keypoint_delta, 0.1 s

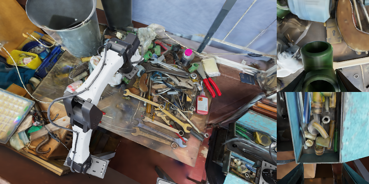R 547 731 -124, 9 100 -3, -44 1 -90, 50. L -53 615 341, 6 99 11, 77 3 -63, 37. Camera 753, -1 93 37, 100 1 0

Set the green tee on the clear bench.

R500502500496500495501500503 L495503494469500518529501474
